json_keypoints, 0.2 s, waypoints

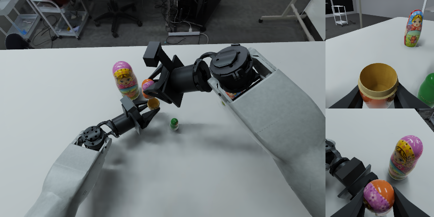R 494 34 204, 24 79 -56, 96 -28 2, 33. L 504 34 67, 57 -81 -13, -82 -57 0, 36. Camera 254 -10 559, 44 3 -90, -1 -100 -3
{"right": {"points": [464.8, -61.1, 271.6, 468.2, 41.1, 203.5, 519.0, 26.4, 204.5]}, "left": {"points": [436.3, 131.7, 83.0, 481.4, 18.1, 67.3, 527.2, 50.1, 67.2]}}

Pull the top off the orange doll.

{"right": {"points": [414.3, -79.0, 301.3, 418.1, 21.7, 232.8, 459.4, 11.9, 233.9]}, "left": {"points": [436.3, 131.7, 83.0, 485.6, 21.1, 67.3, 523.1, 47.2, 67.2]}}
